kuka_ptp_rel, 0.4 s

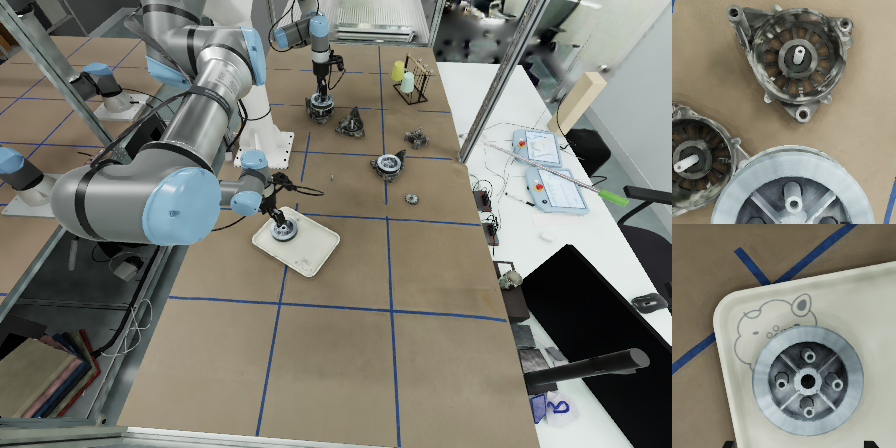R joints 2 -135 131 -43 90 39, 136 -507 105, 0 0 -100, 76 -66 0, 88. L joints -23 -119 -130 -65 -105 -89, 277 168 207, 0 0 -100, 24 -97 0, 63. Camera 406 -1131 1004, -2 57 -82, 100 5 1

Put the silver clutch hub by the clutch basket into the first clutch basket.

L: PTP_REL {A1 9.57, A2 20.23, A3 -5.57, A4 -15.90, A5 6.62, A6 -13.54}
L: GRIP(22.9)
